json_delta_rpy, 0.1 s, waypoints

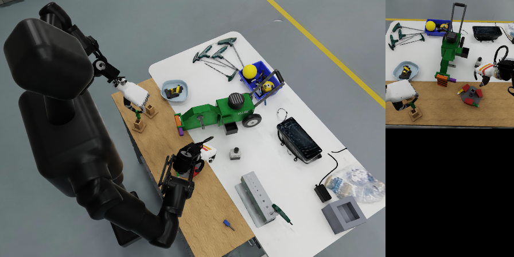R 365 -111 102, -24 32 -91, 93 35 -13, 34, tips -41 125 185, -43 179 203, -47 126 145, -65 132 133, -87 137 128. L 236 199 137, -23 -26 -94, 69 -72 3, 11, tips 36 113 196, 39 161 207, 41 119 149, 61 124 139, 84 127 136. Camera 92 -569 1270, 24 44 -86, 87 -49 0

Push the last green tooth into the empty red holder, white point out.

{"right": {"position": {"x": 19.2, "y": -15.5, "z": 8.8}, "rotation": {"roll": 3.2, "pitch": 0.5, "yaw": 1.5}, "grip": 0.42, "thumb": {"thumb_x": 0.0, "thumb_y": 0.5, "thumb_z": -0.2}, "index": {"index_x": -0.1, "index_y": -0.8, "index_z": 0.0}}, "left": {"position": {"x": 15.9, "y": -30.9, "z": 15.9}, "rotation": {"roll": -3.5, "pitch": -3.2, "yaw": 0.1}, "grip": 0.00, "thumb": {"thumb_x": 0.0, "thumb_y": -0.2, "thumb_z": 0.0}, "index": {"index_x": 0.0, "index_y": 0.1, "index_z": 0.0}, "middle": {"middle_x": 0.0, "middle_y": 0.0, "middle_z": -0.1}, "ring": {"ring_x": 0.0, "ring_y": 0.0, "ring_z": -0.1}}}
